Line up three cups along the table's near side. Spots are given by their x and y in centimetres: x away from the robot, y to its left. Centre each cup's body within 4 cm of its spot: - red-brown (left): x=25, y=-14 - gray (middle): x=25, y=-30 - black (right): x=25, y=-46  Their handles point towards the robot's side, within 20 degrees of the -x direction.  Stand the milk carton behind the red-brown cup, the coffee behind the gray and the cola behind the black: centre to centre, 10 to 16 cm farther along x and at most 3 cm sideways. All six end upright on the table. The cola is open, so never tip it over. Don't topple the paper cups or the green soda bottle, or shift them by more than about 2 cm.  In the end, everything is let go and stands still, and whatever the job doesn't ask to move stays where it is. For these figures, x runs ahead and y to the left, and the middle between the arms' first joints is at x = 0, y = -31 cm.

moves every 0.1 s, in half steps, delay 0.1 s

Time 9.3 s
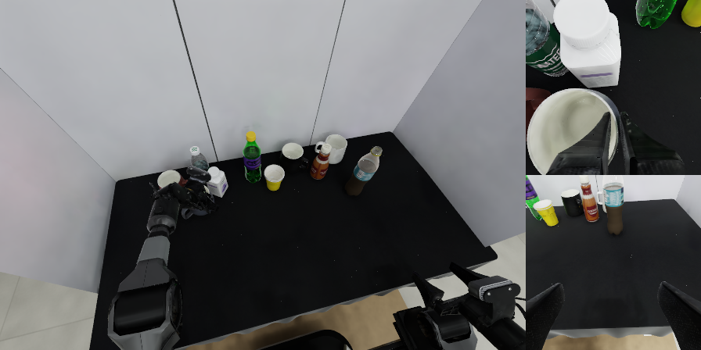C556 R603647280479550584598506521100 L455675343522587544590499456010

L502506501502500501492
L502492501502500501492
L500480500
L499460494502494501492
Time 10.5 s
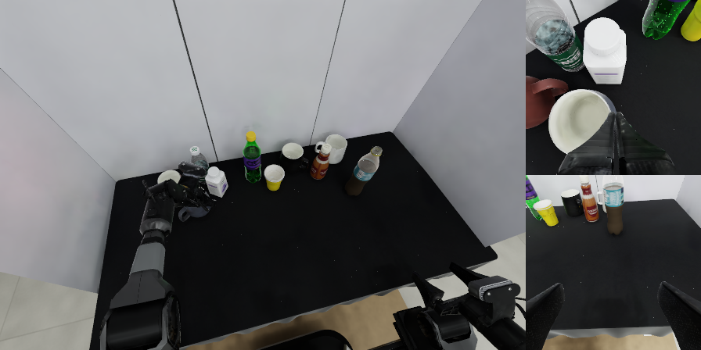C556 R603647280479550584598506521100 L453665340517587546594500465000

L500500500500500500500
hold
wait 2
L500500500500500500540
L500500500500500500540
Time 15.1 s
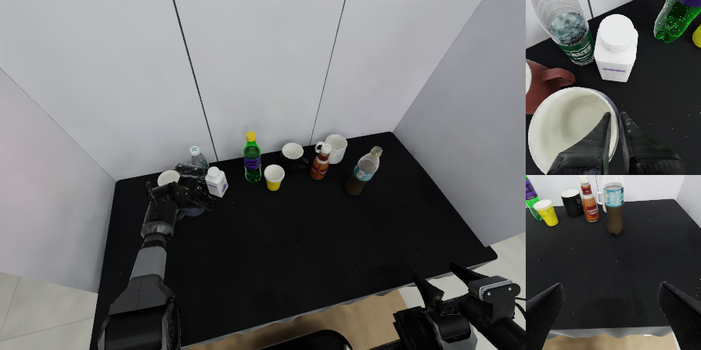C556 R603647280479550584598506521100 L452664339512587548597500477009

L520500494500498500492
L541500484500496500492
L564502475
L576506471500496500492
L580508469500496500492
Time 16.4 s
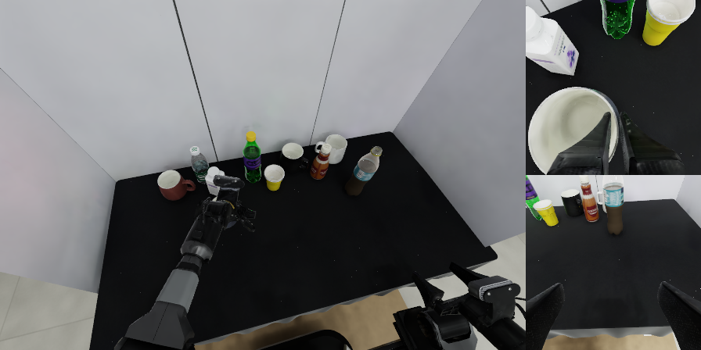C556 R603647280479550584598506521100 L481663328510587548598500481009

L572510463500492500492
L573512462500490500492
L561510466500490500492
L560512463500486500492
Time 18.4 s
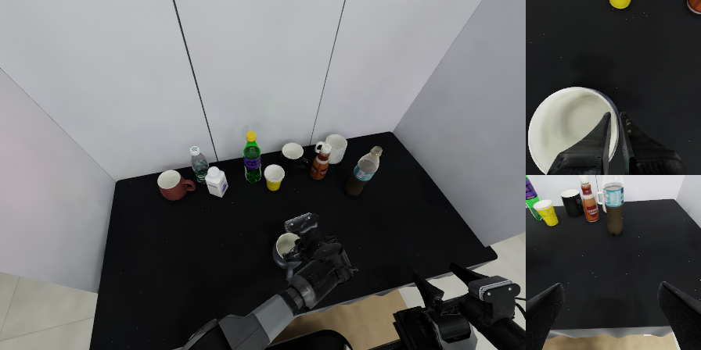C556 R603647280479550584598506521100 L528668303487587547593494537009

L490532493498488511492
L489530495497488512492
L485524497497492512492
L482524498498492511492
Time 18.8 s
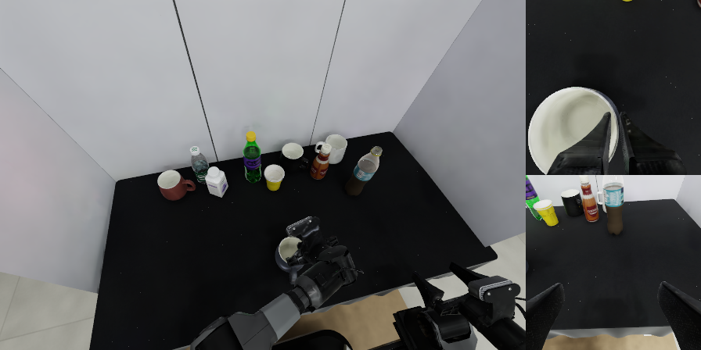C556 R603647280479550584598506521100 L529671302485587546591494541009

L482526498498492511492
L481526500498492511492
L482524498497494512492
L482520498498496513492
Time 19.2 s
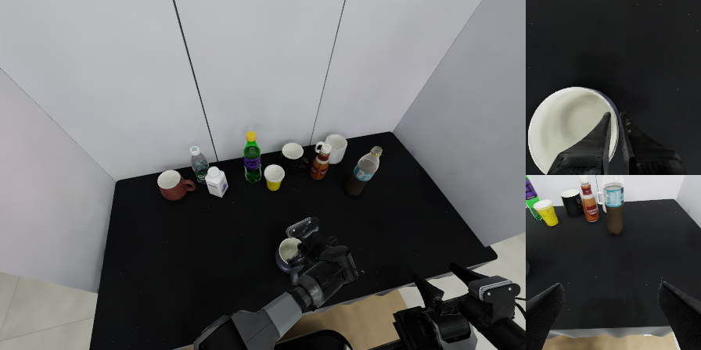C556 R603647280479550584598506521100 L529672302484587546590494544009

L482516498498498513492
L482514498498498513492
L482514498497498512492
L483512496498498511492
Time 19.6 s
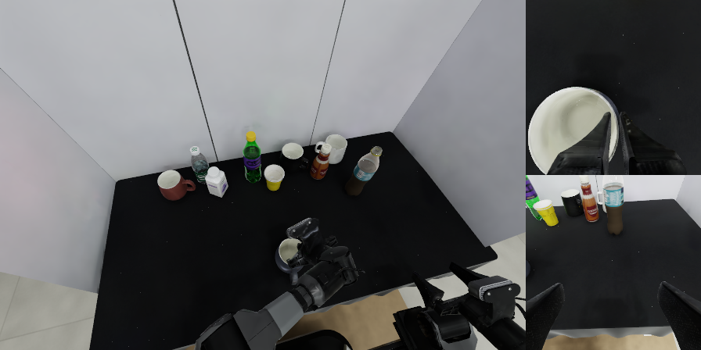C556 R603647280479550584598506521100 L528674302481587545589496545009

L488508497498498506492
L491504499
L494504498
L497504498
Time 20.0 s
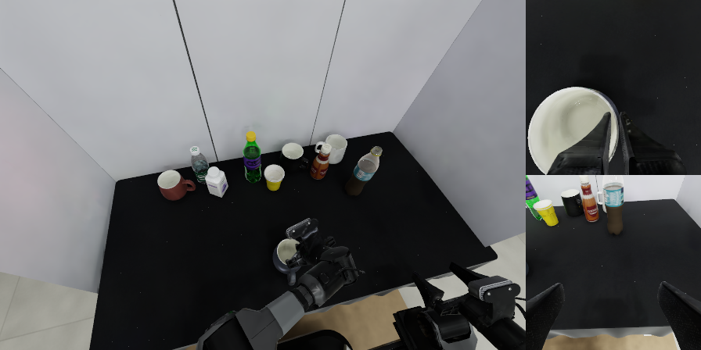C556 R603647280479550584598506521100 L527674302479587545589498545009

hold
hold
hold
R501498506494500501500 L500500500500500500538
R500496512491500503500 L503498499500500500538
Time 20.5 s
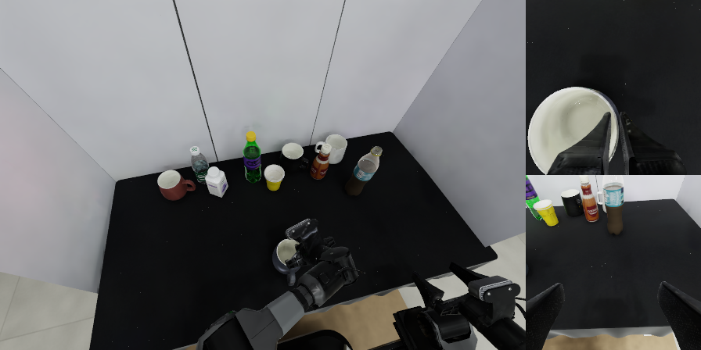C556 R603647280479550584598506521100 L527674302478587545589499545013

R499490528481502504500 L504496498500502500529
R499486542473504504500 L507494497499504497509
R493482555470506502492 L510474492499516497500
R488482562468506501492 L512452486499526497500
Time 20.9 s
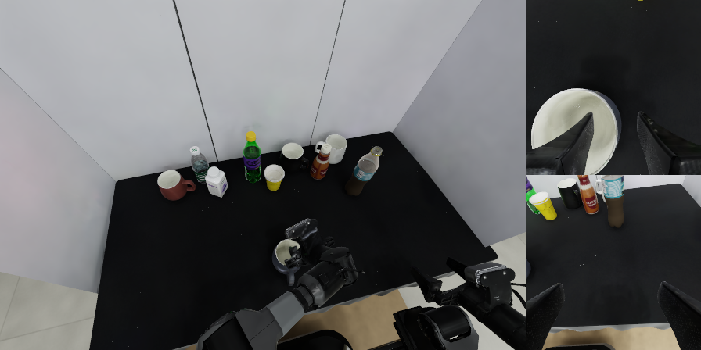C556 R602646284478560577597511520099 L527673302478586546589499545046

R481484569471508497492 L505444482497532498500
R475486575473510494500 L500446478496534499500
R469486580478514490494 L482458481492528497500
R461488582482516488500 L469468485489524498500
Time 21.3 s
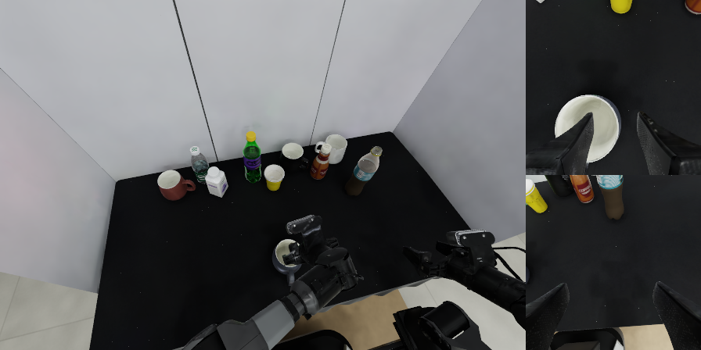C556 R598645294481574565598512514089 L526663301486586549595499530046

R473490559489514491500 L475484491492514497500
R473494556492514490500 L458490494492508495500
R469494558495514490500 L441492495490504493500
R467496557496512488500 L440490497488504492500
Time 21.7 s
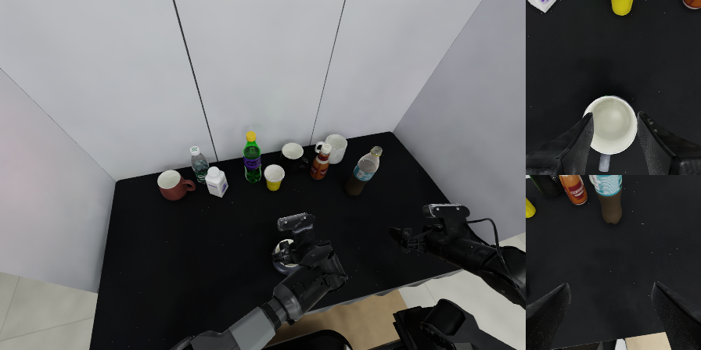C556 R592643306491580560600508505086 L518658299489588546597501523046

R467498557499514487493 L436490499489502491500
R467498557499514487493 L433494497490502489500
R465500561500516488495 L428496493492500487500
R477500542501510491500 L454500496495500490500
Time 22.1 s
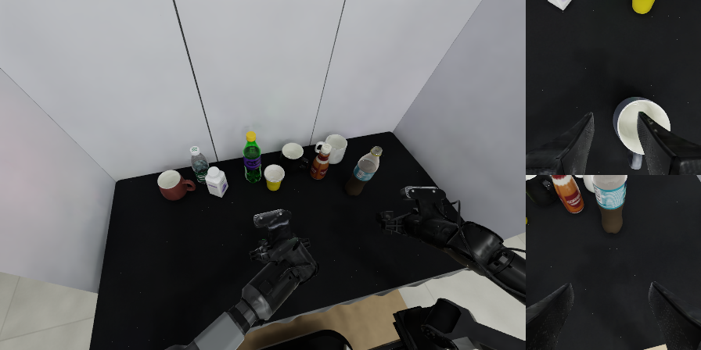C556 R586643315499581559600502498080 L504656298490591541597500524046

R476500544504510491500 L454500494496500488500
R471498548507512490500 L446498491496498488500
R463498560508514488500 L431498488496496488500
R476500544505512492500 L454498494498498489500
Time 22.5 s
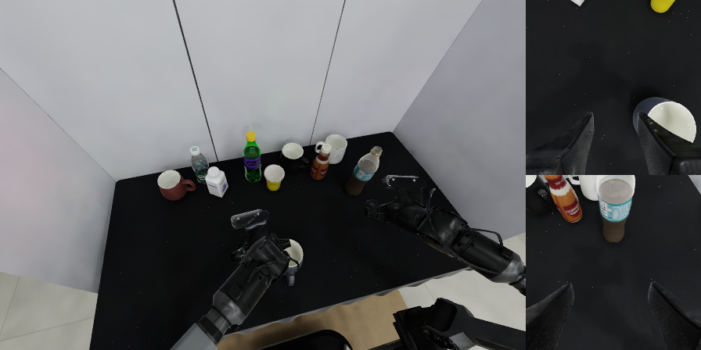C556 R580644323506580560600498493079 L493655296492592539596497526046

R476500544507510493495 L455498492500498488500
R473500549510512492495 L448496488502498489500
R463500560511512490500 L433494485503496488500
R474500543510510492500 L454494489502498489500
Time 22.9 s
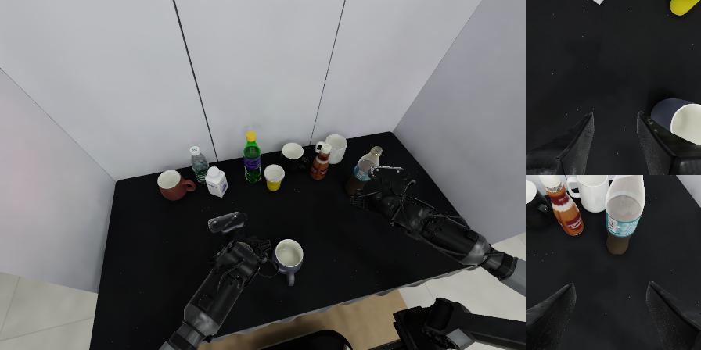C556 R576644329511577562599495488075 L484654294493592538596495529046

R474500543510510492500 L454492489505498492500
R470498550513510494500 L449490486507498493500
R463498560516512494500 L434488483509498494500
R476500544513508494500 L456490490507500493500
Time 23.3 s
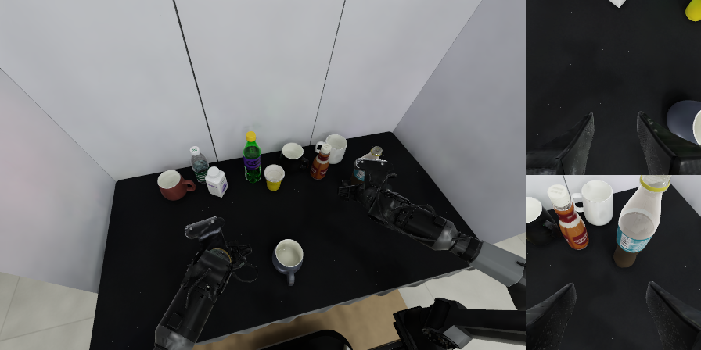C556 R570644337516573566598494483075 L473653291494592539595493531046

R475500546513508494500 L457488489510500495500
R470500552515508495500 L451486484514500497500
R462500561518508498500 L436482482517498499500
R474500543514506497500 L456486490513500499500
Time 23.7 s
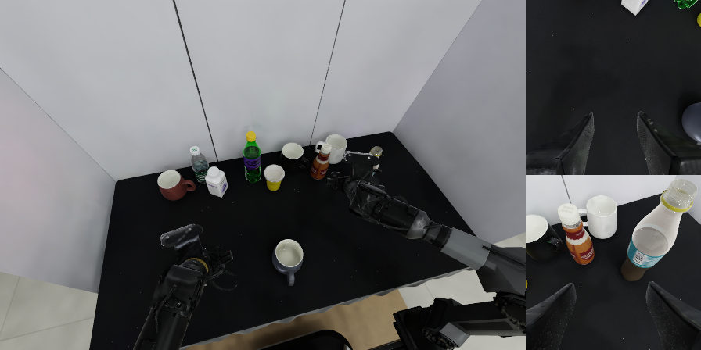C556 R565645345520568570597494478075 L462650287492590543594492532046

R471500543516504498500 L457484489516500501500
R466498552517504499500 L451480484518500505500
R458500561522504500500 L438476481522498507500
R469500544516502498500 L461482491517500504500
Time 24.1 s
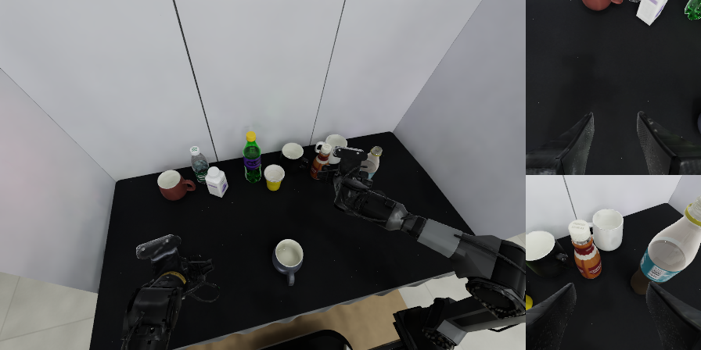C556 R560646353523562575596496474075 L452648282488587549594494533046

R473500537514502500500 L467484492516500505500
R477498535514502500500 L468486494517498507500
R475498534513502502500 L465484491519496508500
R477500531512500500500 L470484495517498507500
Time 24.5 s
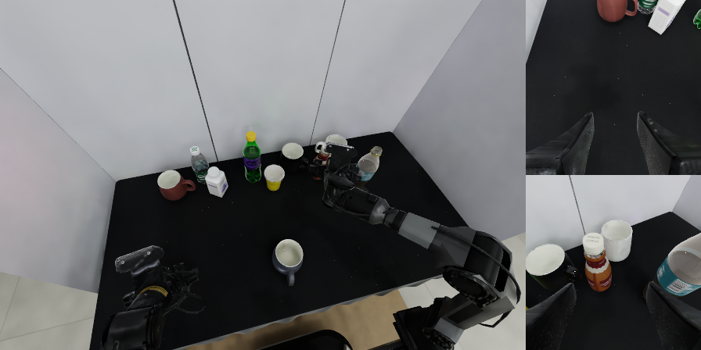C556 R556647359524557579596498472075 L445646279483583554594497535046

R482500527510500499500 L475486498516498505500
R487498520508500498500 L485490505512500503500
R491498518508500498500 L488490507512500503500
R492498516506500499500 L490490505512500503500
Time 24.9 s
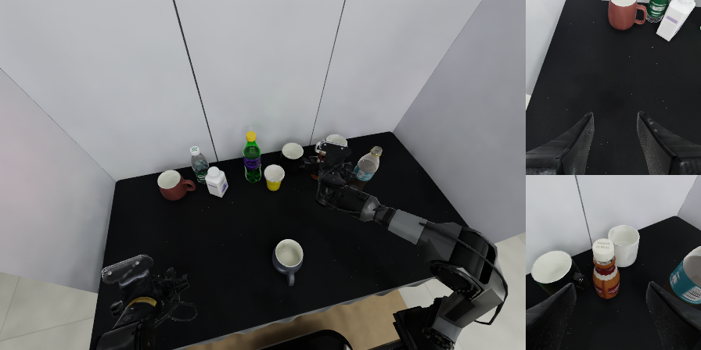C556 R553647363524554581596500472075 L440644276478579557593500536046

R490498515506500499500 L488490504512498503500
R492498516506500499500 L488490504512498503500
R492498516507500500500 L487490506512498503500
R493498514506500499500 L490490508511498502500
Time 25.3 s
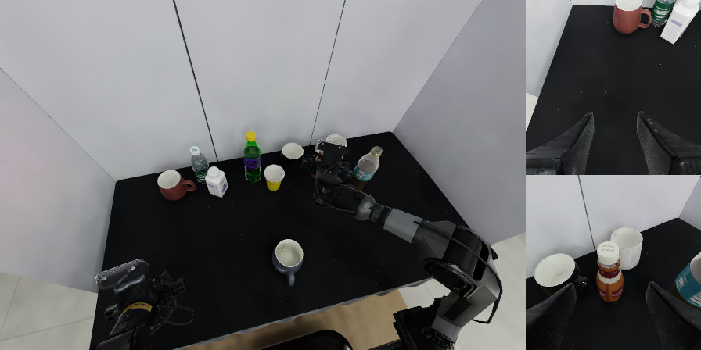C556 R552648364523552582596501472075 L438644275475577559593502537046

R496498509 L496490509509500501500
R498498506 L500492512508500498500
R499496504 L500494512508500498500
R499496504 L500494512508500498500
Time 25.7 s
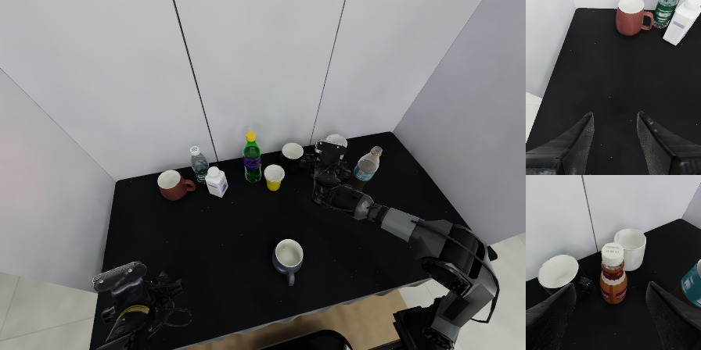C556 R551648365523552582596502473075 L437643274474576559593503537046

R499496504 L501494513508500498500
R501498503 L501494510507500497500
L501496506
hold
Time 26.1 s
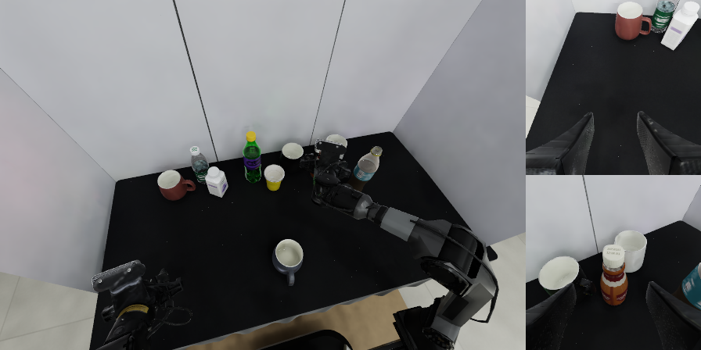C556 R551647366523551583596501473075 L437642276475575562593500537046

hold
hold
hold
R506512513
R508524524
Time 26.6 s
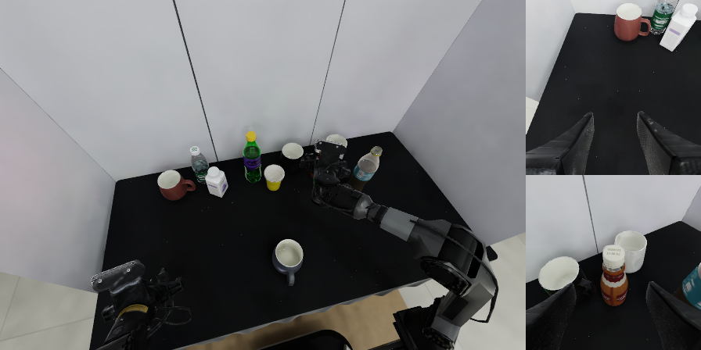C556 R551648366523551583596501473075 L437642276475574562593500537046

R514538545
R518548560
R515546560
R514540559
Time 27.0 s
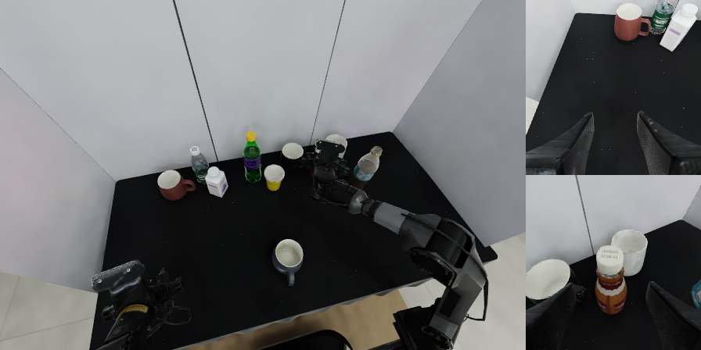C556 R554654373524551583596500472075 L437642276475574562593500537046

R512536555
R509524544
R505516532
R501508520502498501460
